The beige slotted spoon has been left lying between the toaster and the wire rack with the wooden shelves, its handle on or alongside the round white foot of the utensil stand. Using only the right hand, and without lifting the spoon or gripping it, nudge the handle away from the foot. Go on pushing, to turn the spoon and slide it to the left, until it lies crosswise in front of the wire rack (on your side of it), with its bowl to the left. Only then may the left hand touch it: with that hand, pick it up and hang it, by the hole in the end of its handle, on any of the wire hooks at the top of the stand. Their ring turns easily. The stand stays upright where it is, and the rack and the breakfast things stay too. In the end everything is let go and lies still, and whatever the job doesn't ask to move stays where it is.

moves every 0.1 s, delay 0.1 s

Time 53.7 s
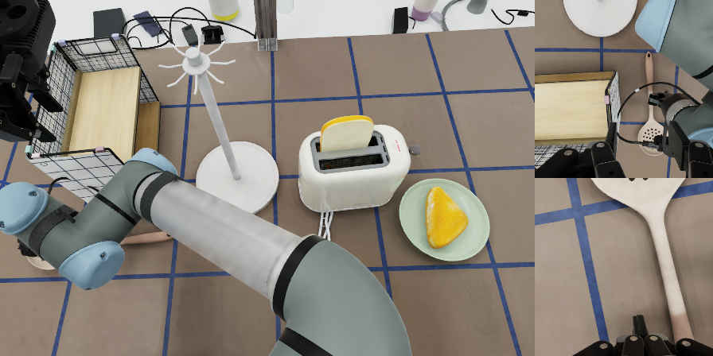C565 R400694295500600500514500599000 L414603322500600500504500400048

R522500497
R523500497
R524500497
R525500497
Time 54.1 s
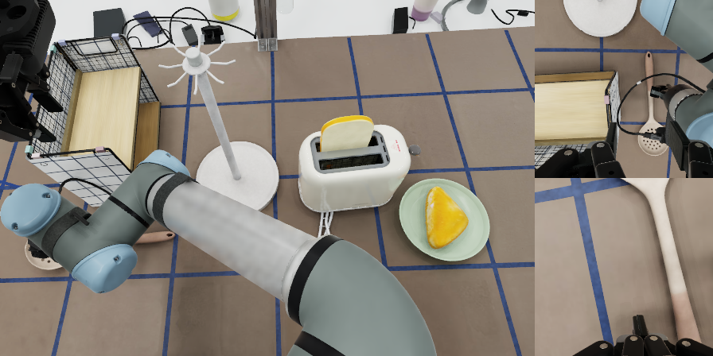C565 R405694294500600500514500599000 L414603322500600500504500400048

R525500497
R525500497
R525500497
R522500497
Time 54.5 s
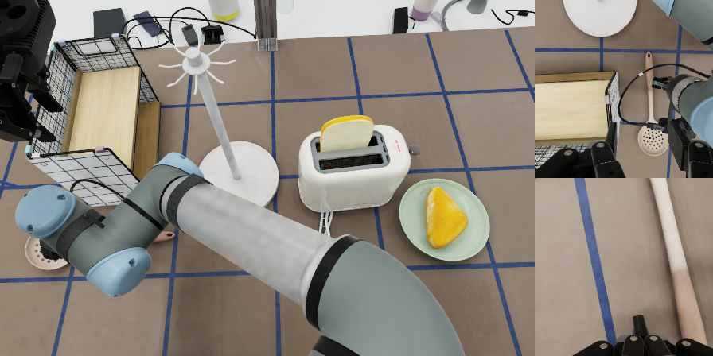C565 R411694294500600500514500599000 L414603322500600500504500400048

R522499497
R523499498
R524499498
R525499498
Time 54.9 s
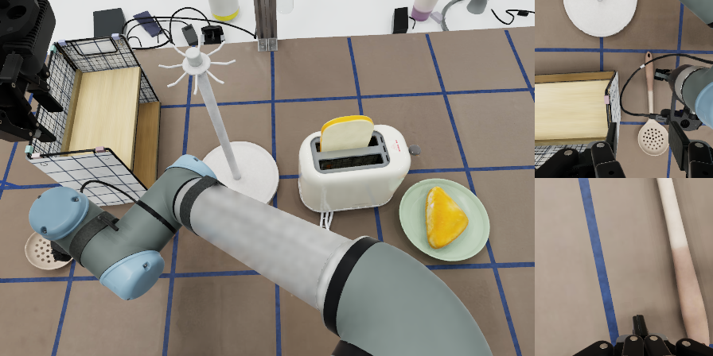C565 R416693293500600500514500599000 L414603322500600500504500400048

R525500498
R525500497
R525500497
R522500498
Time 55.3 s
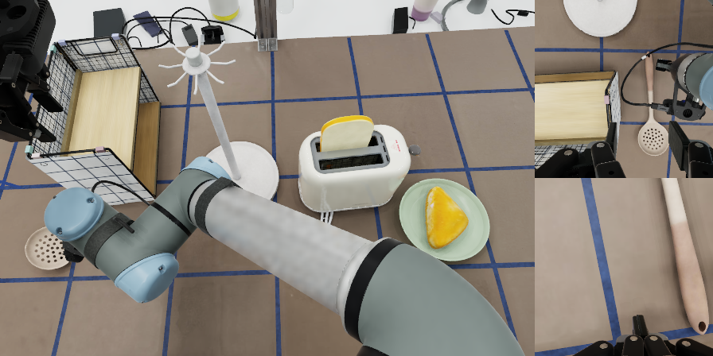C565 R422693292500600500514500599000 L414603322500600500504500400048

R522499498500500500540 L500505498
R523499498500500500540 L499510495
R524499498500500500540 L499515493
R525499498500500500540 L498518491
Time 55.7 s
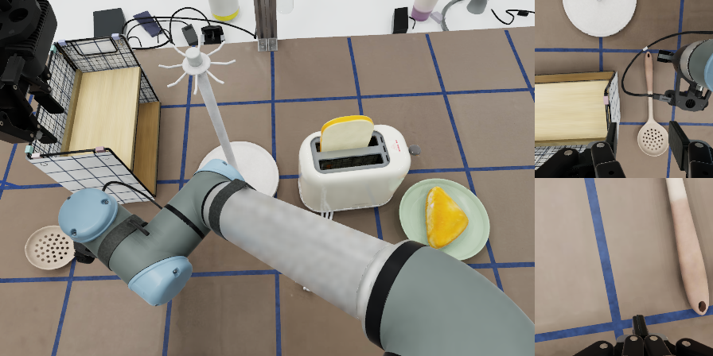C565 R428693292500600500514500599010 L414604322500600499504499400048

R525499499500500500540 L498519491
R525499499500500500540 L498520491
R525499499500500500540 L498520491
R522499499500500500540 L498518492
